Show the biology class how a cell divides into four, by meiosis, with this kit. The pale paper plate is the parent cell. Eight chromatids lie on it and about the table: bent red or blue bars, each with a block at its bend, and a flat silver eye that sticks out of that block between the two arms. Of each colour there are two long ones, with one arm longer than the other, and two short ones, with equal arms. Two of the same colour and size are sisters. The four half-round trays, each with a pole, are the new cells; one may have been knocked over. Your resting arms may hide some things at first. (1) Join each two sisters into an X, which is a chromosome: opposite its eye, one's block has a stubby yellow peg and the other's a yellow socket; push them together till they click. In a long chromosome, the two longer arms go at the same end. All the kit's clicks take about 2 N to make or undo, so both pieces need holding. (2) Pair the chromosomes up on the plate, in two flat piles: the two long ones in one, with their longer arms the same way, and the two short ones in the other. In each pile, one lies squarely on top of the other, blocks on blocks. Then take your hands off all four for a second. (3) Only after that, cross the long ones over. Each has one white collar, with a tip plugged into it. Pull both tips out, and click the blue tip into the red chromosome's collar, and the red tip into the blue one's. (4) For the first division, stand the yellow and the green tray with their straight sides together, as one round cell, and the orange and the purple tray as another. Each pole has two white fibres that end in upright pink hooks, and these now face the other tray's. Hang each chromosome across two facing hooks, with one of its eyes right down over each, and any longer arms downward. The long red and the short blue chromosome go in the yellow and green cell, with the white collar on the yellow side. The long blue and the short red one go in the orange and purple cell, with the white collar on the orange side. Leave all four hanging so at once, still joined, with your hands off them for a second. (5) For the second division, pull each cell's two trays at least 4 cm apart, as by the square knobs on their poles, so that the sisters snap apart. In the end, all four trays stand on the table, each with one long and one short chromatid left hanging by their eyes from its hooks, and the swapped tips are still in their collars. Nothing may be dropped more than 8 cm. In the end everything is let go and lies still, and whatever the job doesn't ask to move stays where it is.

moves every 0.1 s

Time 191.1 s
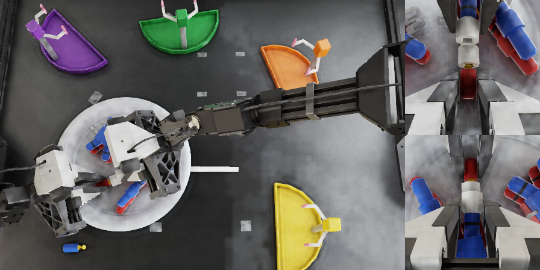C573 R463694288433571477466498594018 L455701285568569525536497407014

R507518499500499496490 L486495496
R507518498501499496490 L485488496500500502490
R507517498500499496490 L485481495500497502490
R507517498500499496490 L486478494499495501490
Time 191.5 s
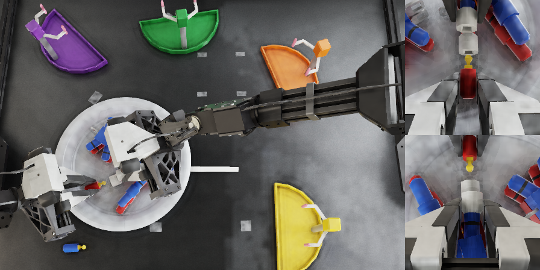C573 R463694288433571478466498594018 L451697283566571526537500407013

R507518498500499496490 L481481487498493502490
R506517498500499496490 L478482481498492501490
R507517498500499496490 L474488474498492501490
R507517498500499497490 L471493471498491501490
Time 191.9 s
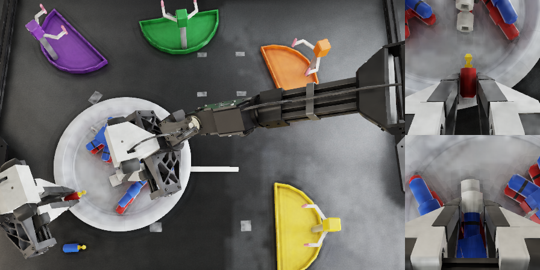C573 R463694288433571478466498594018 L444692278563572530544499410014

R506517498500499497490 L473497473499492502490
R506517497500499496490 L473502475499492502490
R506517497500499496490 L476506479499492502490
R507517497500498496490 L480507482500494501490
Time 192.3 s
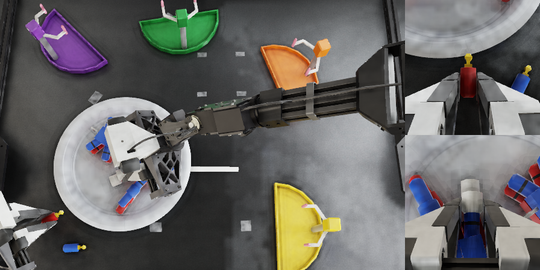C573 R463694288433571477466498594018 L434693268557575534553498416014

R506516497500499497490 L487510487500496501490
R506516497500499497490 L492512492500497501490
R507517497500499496490 L494512494500497501490
R506517497500499496490 L496509495
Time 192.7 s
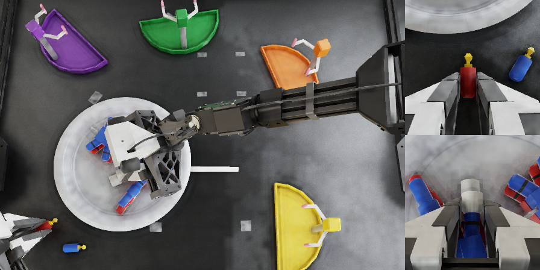C573 R463695288433571477466498594018 L431697265554575537558499418014

R506517497500499496490 L498508497
R506517497500499497490 L499508497
R506516497500499497490 L500508498
R506516497500499497490 L500508499
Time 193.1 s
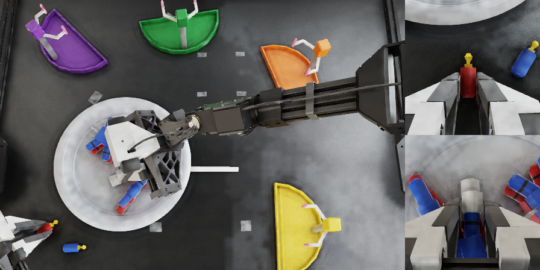C573 R463695288433571477465498594018 L430700265554575538558499419014

R506516497500499496490 L500505500
R506517498500499496490 L500503499
R506516498500499497490 L500503499
R506516498500499497490 L500503500
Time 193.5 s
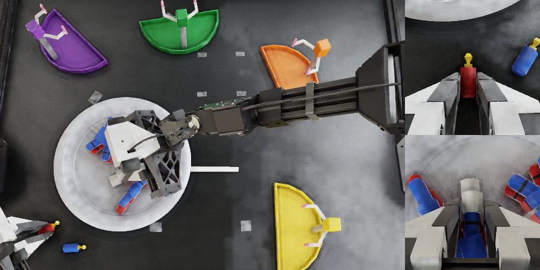C573 R463695288433571477465498594018 L430701265554576537558499419014

R506516498500499497490
R506516497500499496490
R506516497500499496490
R506516497500499496490 L499500500500500499514
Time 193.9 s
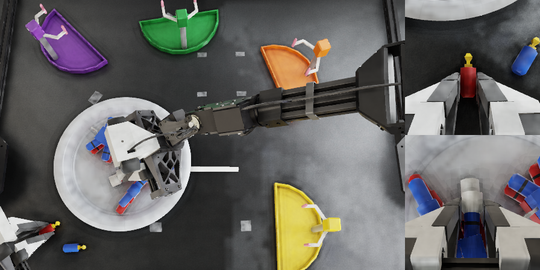C573 R463695288434571477465498594018 L430702264554575537558498419014

R506516497500499497490 L499500501500500499514
R506516497500499497490 L499500501500500500511
R506516498500500497490 L499500502
R506516497500499496490
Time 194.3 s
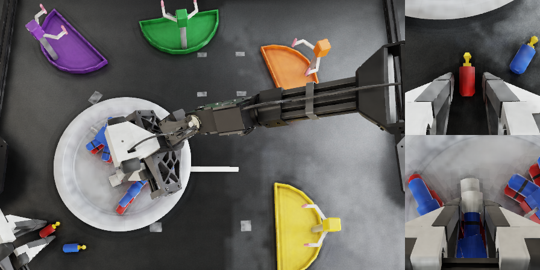C573 R463695288433571477465498594018 L430701264555575537558498418026

R506517497500499496490
R506516498500499497490
R506516497500499497490
R507518498500500496490
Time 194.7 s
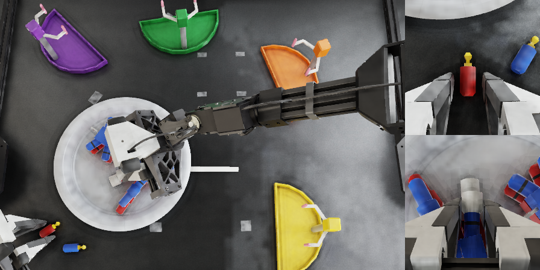C573 R463695288433571477465498594018 L430702264555575537558498418026

R506516497500499496490
R506516497500499497490
R506516497500499497490
R506516497500499497490
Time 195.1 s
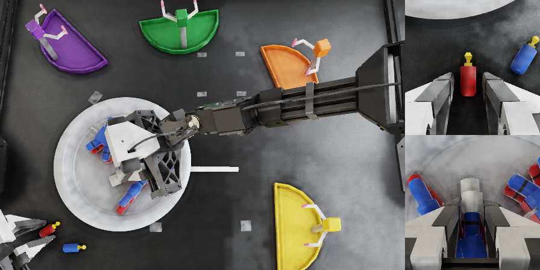C573 R463695288433571477465497594018 L430702264555575537558498418026

R507516497500499496490
R506516497500499496490
R506516497500499497490
R506516498500499497490
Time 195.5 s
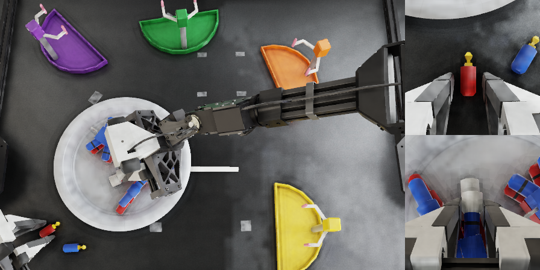C573 R463695288433571477465497594018 L430702264554575537558498419026

R506516497500499496490
R506516497500499496490
R506516497500499497490
R506516498500499497490 L496493496
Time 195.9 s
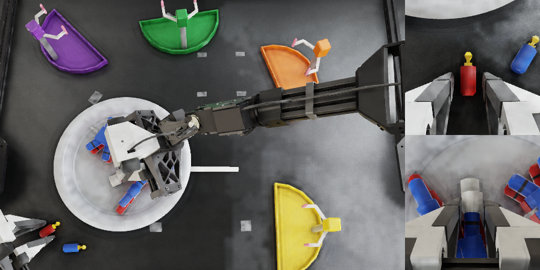C573 R463695288433571477465497594018 L430701264554575537558498419026

R506516497500499497490 L491486493
R506517497500500496490 L493477491500508500500
R506516497500500496490 L497472489500516500500
R506516497500499497490 L509475489500520500500
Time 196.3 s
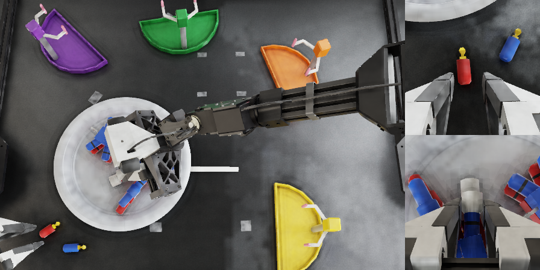C573 R463695288433571477466498594018 L428694261558576530547499412026

R506517497500499497490 L517482490500520500500
R507517497500499496490 L516490494500513500500
R506516497500499496490 L516498495500511499500
R506517497500499496490 L515503494500511499500
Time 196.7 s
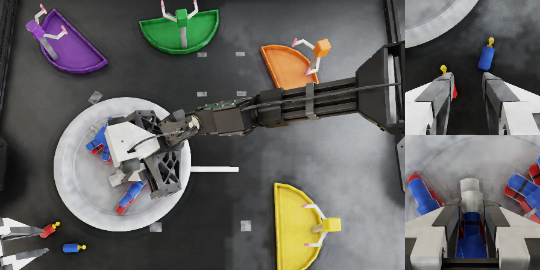C573 R463695288433571477466497594018 L434690258563576518530498405026

R506517497500499496490 L514505493500511500500
R506516497500499497490 L512505495501509500500
R506516497500499497490 L508504497501506500500
R506516497500499497490 L506505498501505500500
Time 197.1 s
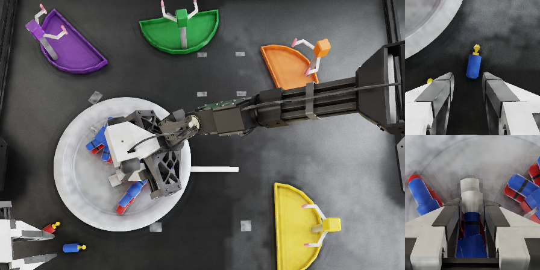C573 R463695288433571477465497594018 L437691257564576512521497402026

R507517496500499496490 L505507499501505500500
R506516497500499497490 L506508499501506500500
R506515497500499497490 L506509499501506500500
R505515497500499497490 L505508499501505500500
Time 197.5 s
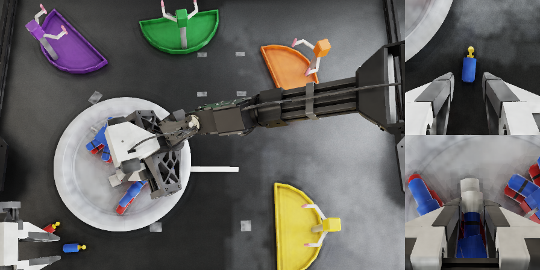C573 R463695288433571477465497594018 L439694256565576507513498401026

R506516497500499496490 L503506500
R506516497500499496490 L502504501
R506516497500499496490 L501502501
R506516497500499497490 L501502502
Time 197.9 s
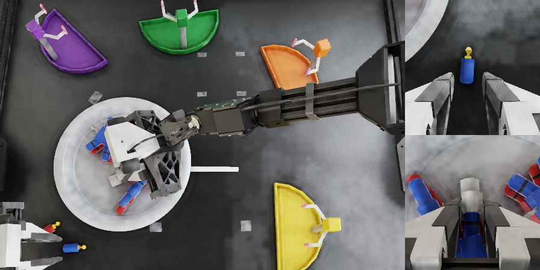C573 R463695288433571477465497594018 L439694256565576506511498401026

R506517497500499497490 L501502502
R506516497500499497490 L501502501
R506516497500499496490
R506516497500499496490
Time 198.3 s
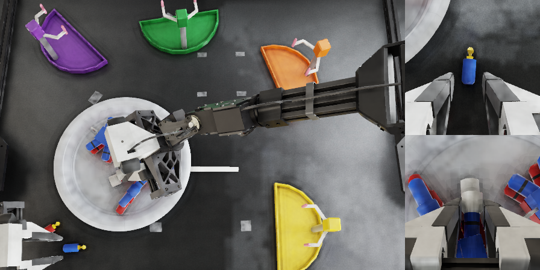C573 R463695288433571477465497594018 L439695256565576507512499401026

R507517497500499496490
R506516497500499497490
R506516497500499497490
R506516497500499497490 L502504500500504500500
